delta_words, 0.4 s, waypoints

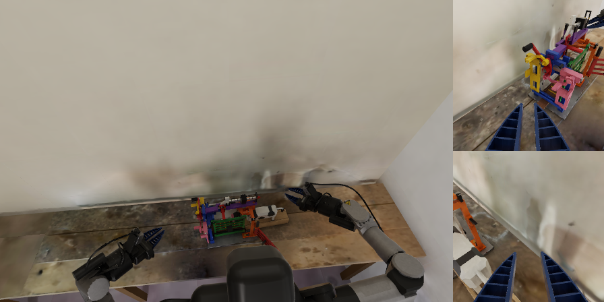R 276 1012 584, -71 38 60, 63 -5 78, 31. L -298 934 367, 60 32 73, 77 0 -64, 13. Camera 1203, -2 76 65, 100 3 0

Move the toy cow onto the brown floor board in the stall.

R right 1 down 63 near 50 tipnear 6 ccw 24 tipright 5 close 1 L right 0 close 1
